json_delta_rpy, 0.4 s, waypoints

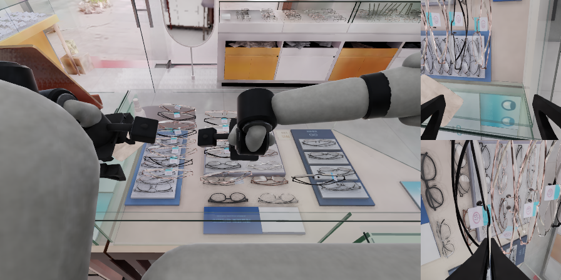R 452 -17 243, 49 -2 -87, 87 -4 49, 3. L 354 250 315, 17 -17 -97, -99 0 -17, 89. Base. Camera 64 61 668, 70 1 -71, 0 -100 -1

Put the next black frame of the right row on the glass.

{"right": {"position": {"x": -5.4, "y": 0.1, "z": 26.3}, "rotation": {"roll": 0.0, "pitch": 0.4, "yaw": -0.1}, "grip": 0.00}, "left": {"position": {"x": 0.5, "y": 0.6, "z": 0.1}, "rotation": {"roll": 0.3, "pitch": -0.4, "yaw": 0.1}}, "base": {"forward": -0.1, "left": 0.1, "turn_left": -0.1}}
